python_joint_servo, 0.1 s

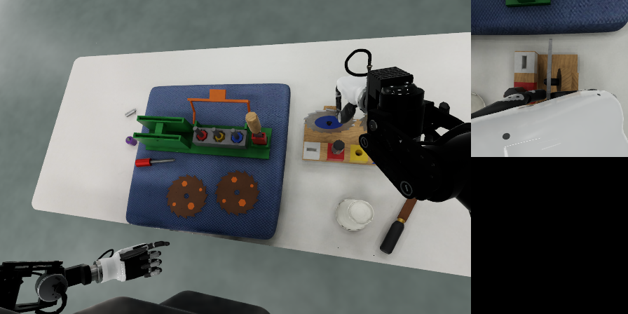R joints 76 -32 -5 68 -63 22 -20, 494 -206 135, -15 38 -91, 99 4 -15, 3, tips -36 134 216, -32 154 203, -40 120 159, -60 125 150, -80 130 142. L joints -17 65 15 -107 -14 -10 -15, 147 187 48, 65 -76 0, 0 0 -100, 21, tips 36 127 222, 32 165 207, 41 123 159, 61 128 151, 82 135 145. Camera 228 -136 745, 22 23 -95, 14 -97 -20
right.servo_j([1.333, -0.554, -0.084, 1.190, -1.104, 0.380, -0.353])
right.gripper.move(0.003)
right.move_thumb(-0.036, 0.134, 0.216)
right.move_index(-0.032, 0.154, 0.203)
right.move_middle(-0.040, 0.120, 0.159)
right.move_ring(-0.060, 0.125, 0.150)
right.move_little(-0.080, 0.130, 0.142)
left.servo_j([-0.300, 1.134, 0.257, -1.872, -0.251, -0.174, -0.269])
left.gripper.move(0.021)
left.move_thumb(0.036, 0.127, 0.222)
left.move_index(0.032, 0.165, 0.207)
left.move_middle(0.041, 0.123, 0.159)
left.move_ring(0.061, 0.128, 0.151)
left.move_little(0.082, 0.135, 0.145)

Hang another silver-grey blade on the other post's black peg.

right.servo_j([1.333, -0.547, -0.086, 1.181, -1.107, 0.382, -0.351])
right.gripper.move(0.000)
left.gripper.move(0.026)
left.move_index(0.032, 0.164, 0.207)
